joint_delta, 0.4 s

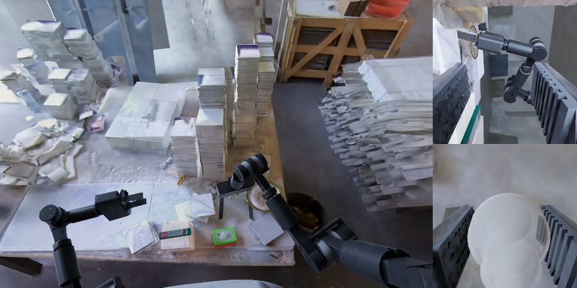R joints -64 93 64 -82 5 93 16, 552 -122 43, 25 5 -97, 18 -98 -1, 39. L joints -102 -102 67 -93 -77 103 -9, 492 235 183, 17 -98 1, 0 1 100, 39. Camera 37 -27 1029, 63 -4 -78, -10 -100 -3

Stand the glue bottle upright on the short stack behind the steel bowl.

R508500503477504525502461 L500500500500500500500501
